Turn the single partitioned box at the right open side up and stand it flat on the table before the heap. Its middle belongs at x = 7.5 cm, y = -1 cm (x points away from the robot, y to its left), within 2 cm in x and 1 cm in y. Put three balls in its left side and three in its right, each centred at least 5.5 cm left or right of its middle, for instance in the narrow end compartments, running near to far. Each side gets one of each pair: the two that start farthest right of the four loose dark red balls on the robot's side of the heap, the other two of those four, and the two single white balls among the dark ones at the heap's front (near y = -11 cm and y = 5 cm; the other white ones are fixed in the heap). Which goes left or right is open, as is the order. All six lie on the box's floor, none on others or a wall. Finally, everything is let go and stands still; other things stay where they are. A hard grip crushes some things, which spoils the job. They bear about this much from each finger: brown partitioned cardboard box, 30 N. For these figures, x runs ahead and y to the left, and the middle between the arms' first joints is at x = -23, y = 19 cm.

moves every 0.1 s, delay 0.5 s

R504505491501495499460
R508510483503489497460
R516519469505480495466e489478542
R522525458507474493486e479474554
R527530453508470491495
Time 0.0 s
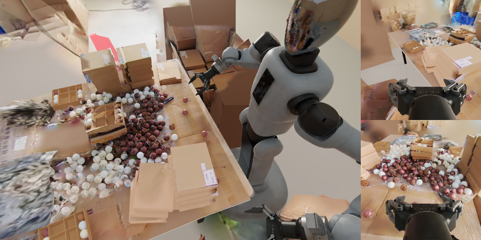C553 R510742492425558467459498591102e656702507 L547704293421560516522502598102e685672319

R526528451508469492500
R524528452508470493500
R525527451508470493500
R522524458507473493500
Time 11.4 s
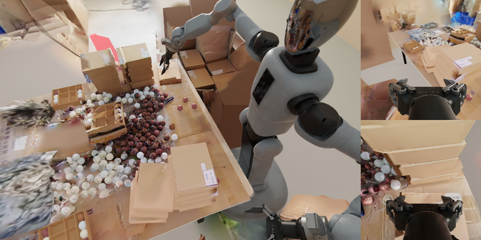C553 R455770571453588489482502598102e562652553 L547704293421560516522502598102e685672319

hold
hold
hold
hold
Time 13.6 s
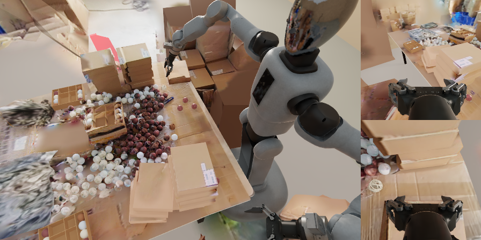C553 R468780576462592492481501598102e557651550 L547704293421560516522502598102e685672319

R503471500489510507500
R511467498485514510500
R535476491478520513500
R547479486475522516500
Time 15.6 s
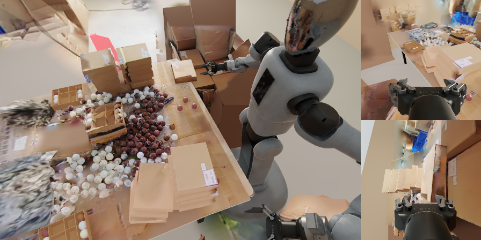C553 R532771567401515505515599507070e652696518 L547704293421560516522502598102e685672319

hold
hold
hold
hold
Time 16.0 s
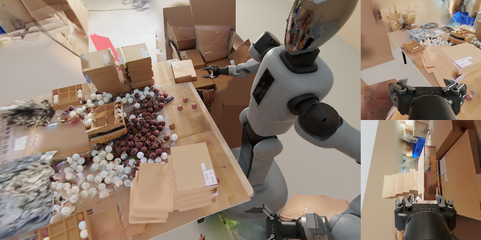C553 R533775567401513507513599503070e651700517 L547704293421560516522502598102e685672319

R493506505
R487513509
R481515510500501500500
R479515510
R477510507e481506514
R476505505e483502515
R478502501
R481501501
R489495501500500500492
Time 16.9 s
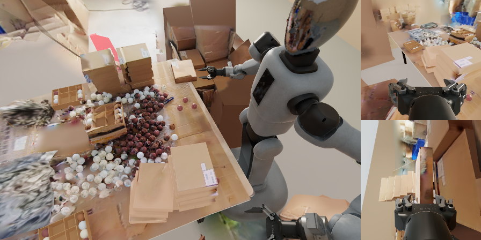C553 R527780570401513509513599503070e646704519 L547704293421560516522502598102e685672319

R496490501500500500492
R500487501500500500484
R500487501501500500484e505487508
R500492501501500500484e502490508
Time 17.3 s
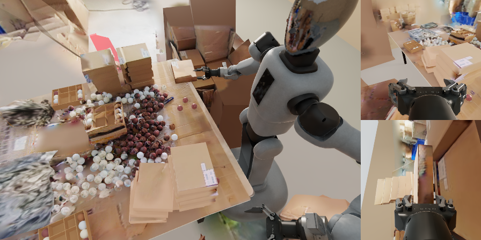C553 R518781572401513509513599503070e641705522 L547704293421560516522502598102e685672319

R500497498500499500484
R500499499500499500484
R500499499500499500484
R499499500500499500492
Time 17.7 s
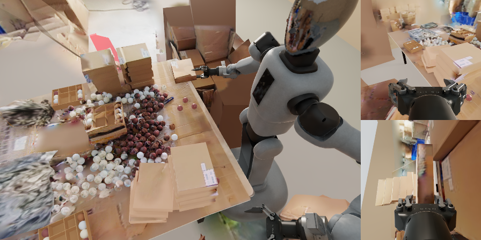C553 R517777572401513510513599502053e641704523 L547704293421560516522502598102e685672319

R500499500500500500492
R500488497507499500492
R499477493513498499490
R501467482521494500490
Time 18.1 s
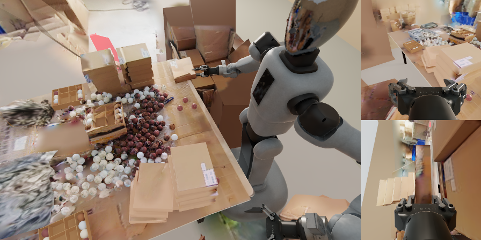C553 R517777572401513509514599502045e642702525 L547704293421560516522502598102e685672319

R503461473527491501490
R508463465531488503490
R510466460533486505490e518480495
R512471459533485504490e517481494
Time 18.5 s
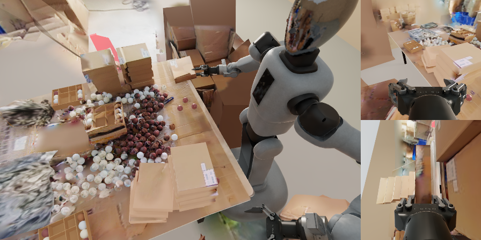C553 R517773571401514509515598512045e644699525 L547704293421560516522502598102e685672319

R513470460533486504490
R512468459534486505490
R512470458533485505490
R510475458533486505490
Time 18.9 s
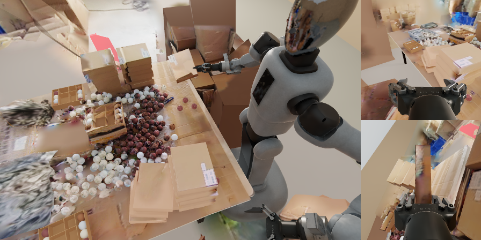C553 R520758558400509497505582557045e651689525 L547704293421560516522502598102e685672319

R510480457534487506490
R508485454533488508490e519499474
R507490454533490509490e522514462
R503495454533492512490
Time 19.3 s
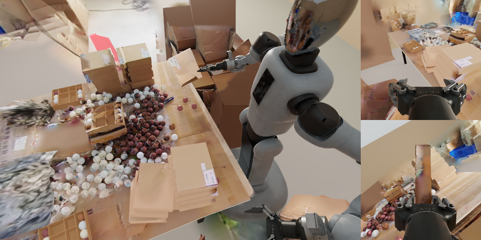C553 R524745541403509479485543589045e658680523 L547704293421560516522502598102e685672319

R501499451532491513490
R500507448531492515490e511536446
R499512447531493516490e507542436
R498515446531493516490
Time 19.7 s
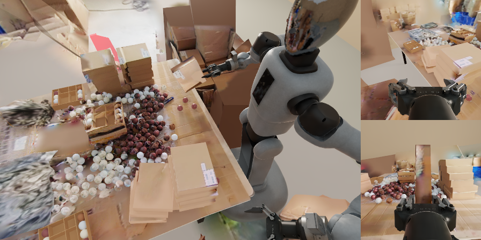C553 R528741521407515467465492593045e664677515 L547704293421560516522502598102e685672319

R497515446532493517490
R500520441534491517490
R501523436536490518490
R500525442535491519490e496517472
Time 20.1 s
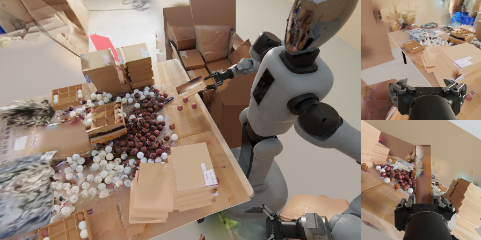C553 R530745499409516461459442570045e669686498 L547704293421560516522502598102e685672319

R500527448534492518490e495512490
R501524459526493514490
R501516472516495509490
R500507490506499504490e497500515
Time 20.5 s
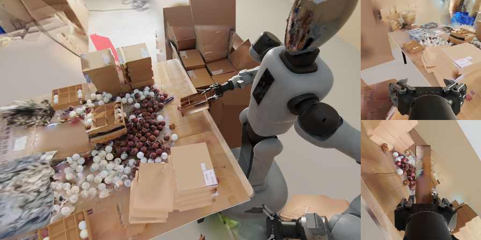C553 R530753480410517459467412535045e669693486 L547704293421560516522502598102e685672319

Re499497516
R501500498
hold
hold
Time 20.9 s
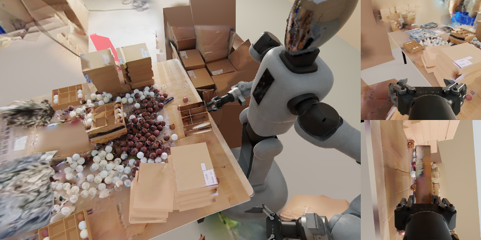C553 R531762465411517457483401497045e668697482 L547704293421560516522502598102e685672319

hold
hold
hold
hold
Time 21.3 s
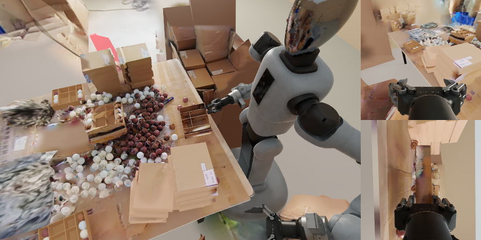C553 R531763464411516457484401497045e667697485 L547704293421560516522502598102e685672319

hold
R500508500
R500517500
R501524499e488507529
R501526499500499500490e486507537
R503524497500497499490
R501519499
R499507499500500496514e495494523
R499500499501500492511e499484530
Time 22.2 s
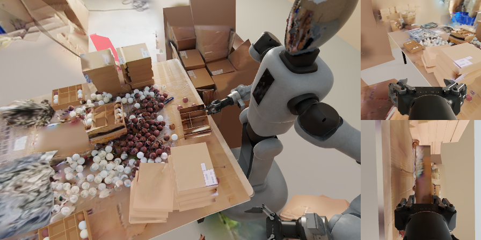C553 R530767465410515459485401497045e665699488 L547704293421560516522502598102e685672319

R499497495503498485518
R496497495504498481511
R492493496503499482515e499484521
R492495497503499481510e493490524
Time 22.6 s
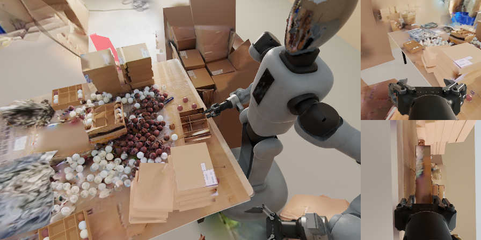C553 R530775465411517458482402498047e662700497 L547704293421560516522502598102e685672319

R498498497504498482511
R499496501504499485507
R502498502502500488500
R501498502502499492500
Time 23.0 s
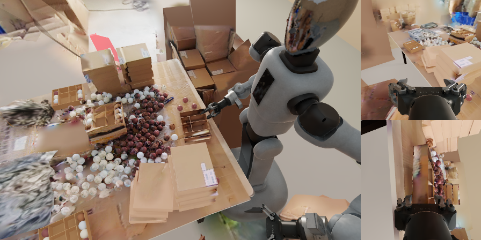C553 R528776465419541459457410494067e662695505 L547704293421560516522502598102e685672319

R503500504502499494500
R504499504501500495500
R505497504501500495500
R505496504502500496500
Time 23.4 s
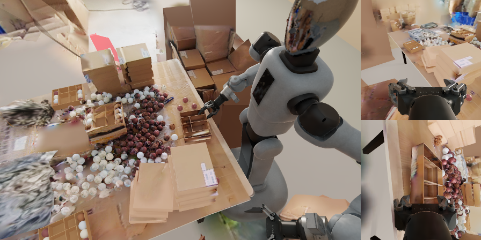C553 R528776465432562460437423490078e659693511 L547704293421560516522502598102e685672319

R502497503
R502499501e498497505
Re498497505
hold
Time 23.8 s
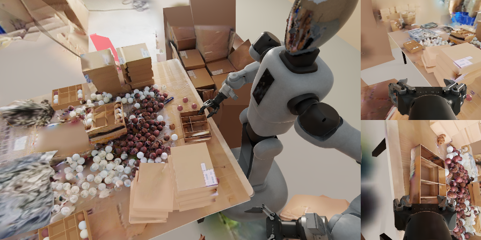C553 R530776466438568460430429489078e658692513 L547704293421560516522502598102e685672319

hold
hold
R502488499
R503476500
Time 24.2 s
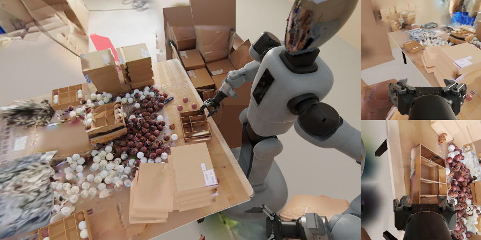C553 R530776467439569462429430488078e658691515 L547704293421560516522502598102e685672319

R496466496502495498480
R490462492504490495480
R470473480509480493486
R457490471514472490500
R447496468515468490500
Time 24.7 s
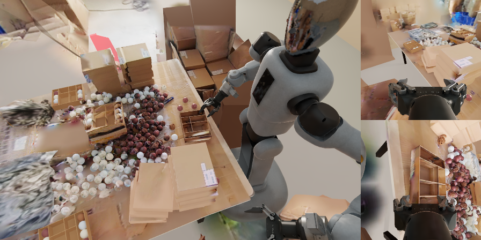C553 R531771466439569461429431488078e656691518 L547704293421560516522502598102e685672319

R446500470515468489500
R444502471516468487500e341528489
R441502468518465486500e340518463
R435501466519462485500e329479456
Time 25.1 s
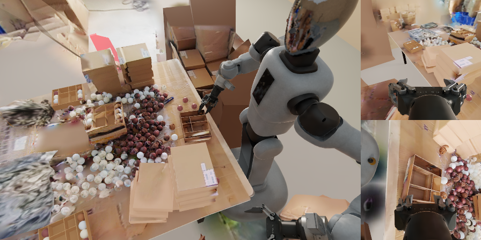C553 R524763458462582457426445462059e633697530 L547704293421560516522502598102e685672319

R431500463520460484500e323438446
R432501472522462485500e336408436
R431500480523464487500e357397418
R437499493521472491500e394409421
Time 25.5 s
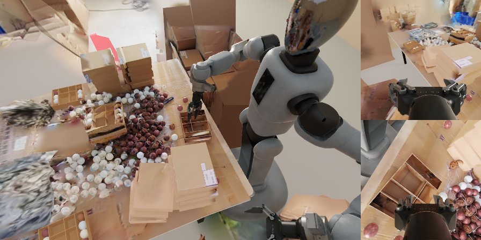C553 R509766446494592462441466427059e580707535 L547704293421560516522502598102e685672319

R444496501518481495500e429427429
R462496507510493500500e470463463
R487501506504500501500
R499502504
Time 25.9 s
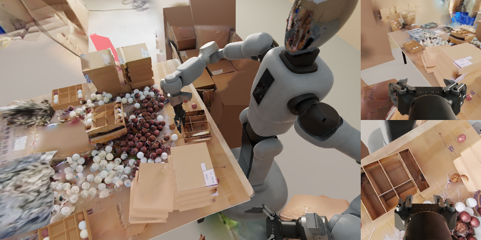C553 R496768429526594480475486404059e535695518 L547704293421560516522502598102e685672319

hold
hold
hold
hold
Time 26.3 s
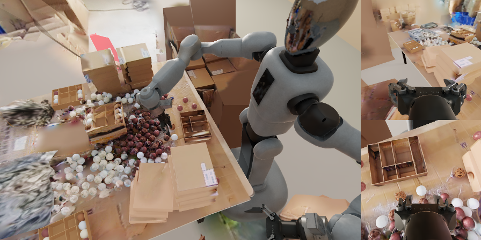C553 R483767429532595499491502400059e513676501 L547704293421560516522502598102e685672319

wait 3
R505515499
R510530499
R516538500
R515537499e499503495
R510524498e495493494
R504511501
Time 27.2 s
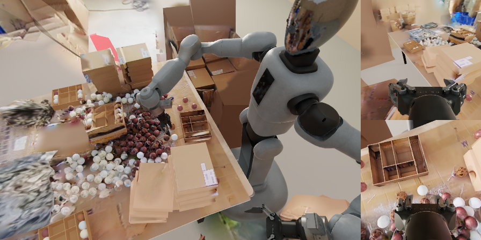C553 R482769429531595499490502400059e514677501 L547704293421560516522502598102e685672319

R500502499500500500472
R501500498500499500472
R500500498500499500481
R500500498500500500494
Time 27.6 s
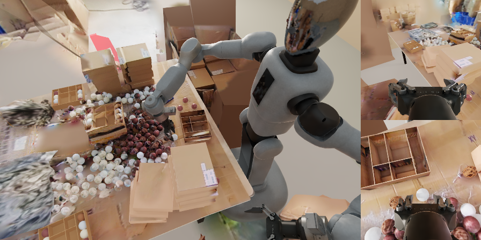C553 R488783430532595499491502400059e514680500 L547704293421560516522502598102e685672319

R500500499500500500494
R500500499500500500494
R500489499500500500504
R500478499
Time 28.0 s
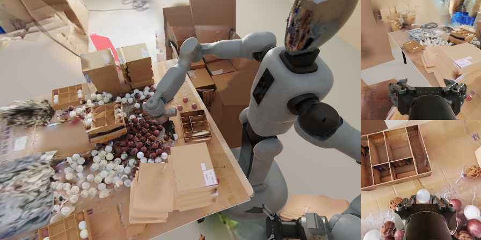C553 R488783430532595499491502400037e514679499 L547704293421560516522502598102e685672319

R501462500499502500500e495467510
R502453501499505500500e496459514
R505463506500514501500
R514477507500523500500
R522490509499530499500
R523495507499533499500e523493541
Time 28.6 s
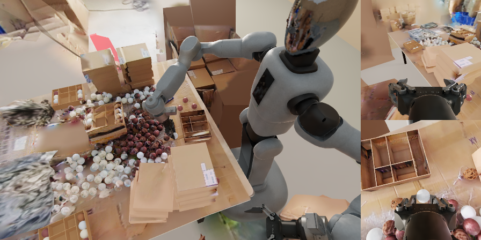C553 R489775429533594498489502401037e514674502 L547704293421560516522502598102e685672319

R526499509499534499500e527496542
R526500510499535499500
R528499509498535498500
R527499508499534499500
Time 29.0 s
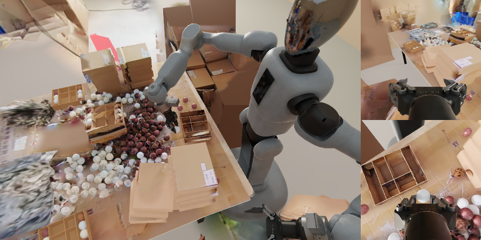C553 R492764431530595488458502409037e517665513 L547704293421560516522502598102e685672319

R525499507499530499500
R524498506498526499500e533509526
R517499505499518499500
R513499502499512499500
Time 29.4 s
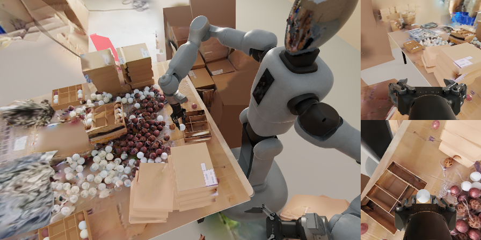C553 R500764435520594473417501444037e529665529 L547704293421560516522502598102e685672319

R506499500499506500500
R504499501
hold
hold
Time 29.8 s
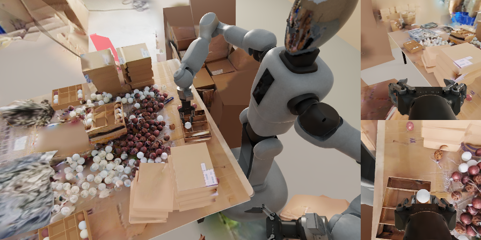C553 R507764438509594466402502479037e540667540 L547704293421560516522502598102e685672319

hold
R500503489
R501507478
R503514475
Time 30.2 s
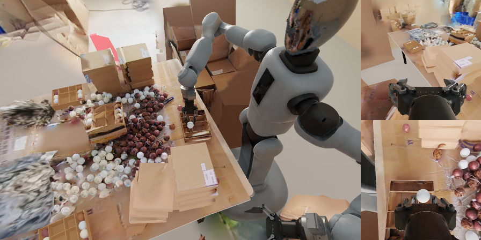C553 R508764438507594465401502484037e542669541 L547704293421560516522502598102e685672319

R502520479e479505482
R502527490e485505486
R500529498
R500528502
R501524501
R501514500501500499514
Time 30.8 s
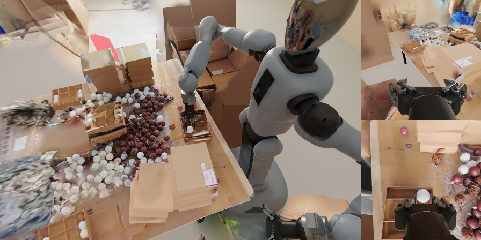C553 R509769429507593465401501484037e538671537 L547704293421560516522502598102e685672319

R501507500501500499509
R500503500500500500506e495494497
R501502501e496494498
hold
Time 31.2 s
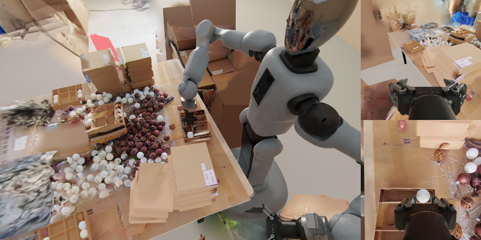C553 R509779429507593465401501484037e535674533 L547704293421560516522502598102e685672319

hold
hold
hold
R500486499
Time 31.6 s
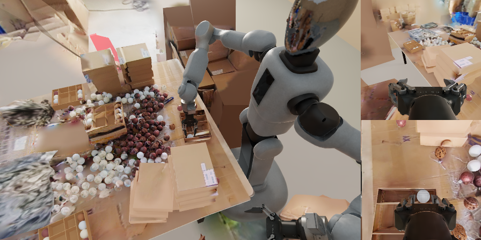C553 R509781429507593465401502484046e534674532 L547704293421560516522502598102e685672319

R500473500
R491461506500499500513
R483457513500498500513
R461473527500495502509
R447492539501493502500
R439503550503495501500
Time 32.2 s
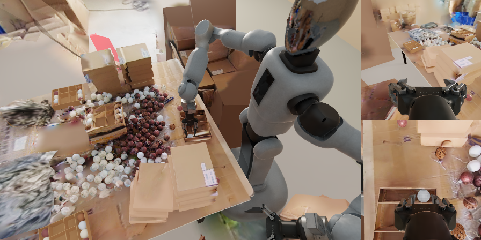C553 R509776429508594466401502484046e534671533 L547704293421560516522502598102e685672319

R439503550502495501500
R440503548502494501500
R440504548502494501500
R444503544502495501500
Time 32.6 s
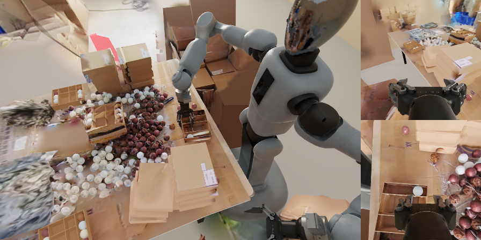C553 R498765438511594466403502475058e534664535 L547704293421560516522502598102e685672319

R449503541502495501500e486509484
R462502530501497501500e489509487
R474502520500499501500
R489501510
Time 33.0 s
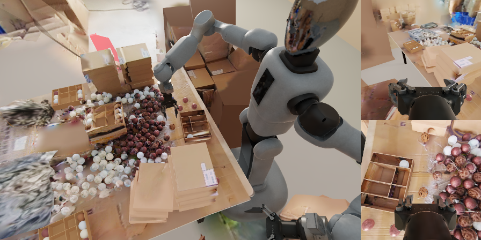C553 R475766456514594469407502464058e531662532 L547704293421560516522502598102e685672319

R496500503
hold
hold
hold
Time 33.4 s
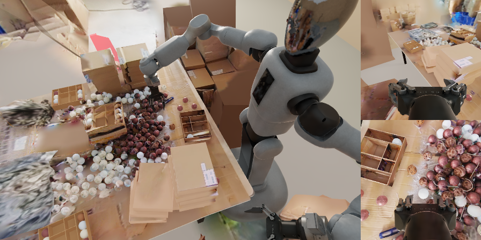C553 R460767469515595472409502458058e527663527 L547704293421560516522502598102e685672319

R503515496
R506530491
R509539489
R508538490
R505524494
R504512498
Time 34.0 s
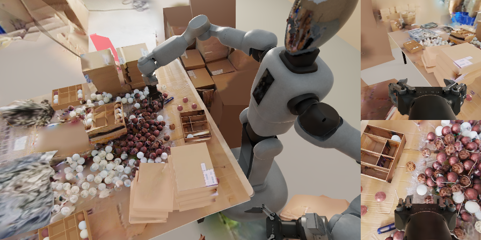C553 R459768469514595471409501458058e525665526 L547704293421560516522502598102e685672319

R499504500500500500472
R500502500500500500472
R500501500500500500481
R500500500500500500494
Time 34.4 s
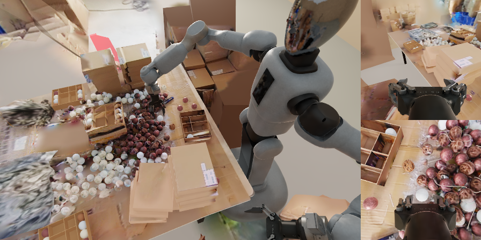C553 R462782465515595472409502458058e524670523 L547704293421560516522502598102e685672319

R500500500500500500494
R500500500500500500494
R500488500500500500504
R500476500
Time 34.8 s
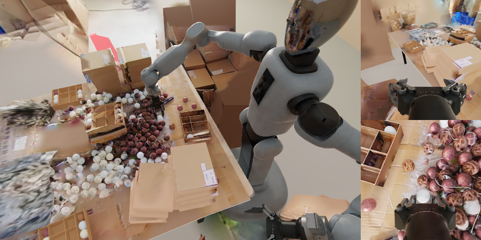C553 R462783465515595472409502458037e524670522 L547704293421560516522502598102e685672319

R503460501500502500500e511487518
R509450502500503501500e517484524
R526462505501505502500
R543477508503508502500
R560492511504509501500
R565496511504510501500
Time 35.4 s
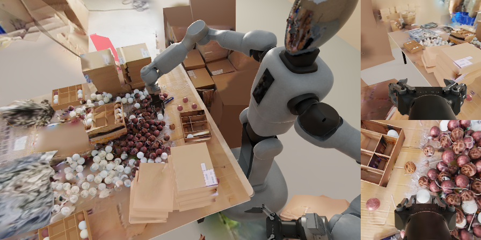C553 R463775465516595473409503459037e527667526 L547704293421560516522502598102e685672319

R562498510504509501500
R555498509504508501500e543501525
R541499506502505501500e532503517
R528499502501504501500
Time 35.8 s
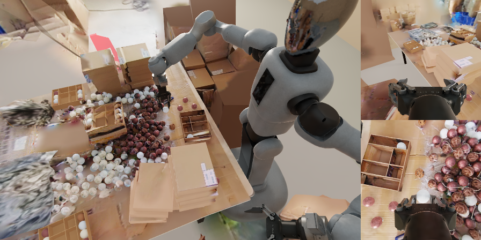C553 R477764469510596475404502471037e539662539 L547704293421560516522502598102e685672319

R512499501
R504499500
hold
hold
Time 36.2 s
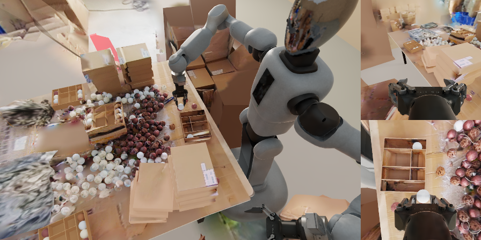C553 R499764474506598480402502483037e554661549 L547704293421560516522502598102e685672319

hold
hold
hold
hold
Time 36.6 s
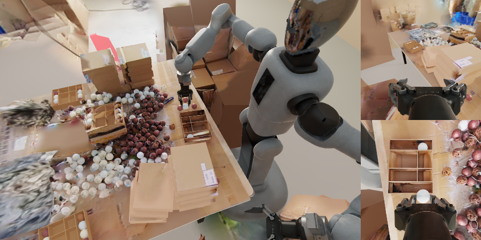C553 R502764474505598481401502485037e557661550 L547704293421560516522502598102e685672319

hold
R501504491
R502509483
R505517481
R505522486
R504527494
R503529498
R503526500
R503521500
R502512499499500499514
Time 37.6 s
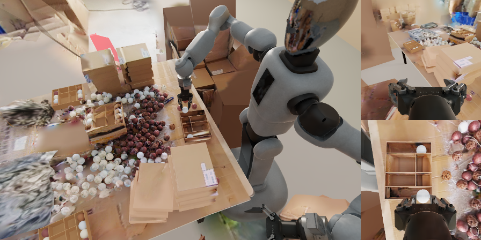C553 R502770468504598481401501485037e554663549 L547704293421560516522502598102e685672319

R502506499500500499509
R501503500500500499506
R501502499
hold
